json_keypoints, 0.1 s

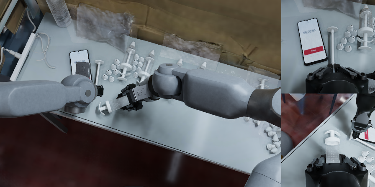R 460 24 25, 4 55 -83, 91 32 26, 35. L 516 115 26, 36 -3 -93, -9 -100 0, 6. Camera 145 -50 1063, 32 0 -95, -1 -100 0
{"right": {"points": [455.1, -42.0, 125.2, 434.9, 15.0, 17.9, 485.4, 32.9, 32.2]}, "left": {"points": [472.2, 119.0, 137.8, 514.6, 102.2, 26.0, 517.0, 128.2, 26.1]}}

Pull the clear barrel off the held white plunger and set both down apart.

{"right": {"points": [454.1, -41.5, 122.4, 449.8, 21.4, 19.7, 468.0, 27.8, 24.9]}, "left": {"points": [473.6, 117.6, 130.8, 516.7, 103.8, 19.2, 518.6, 123.7, 19.3]}}
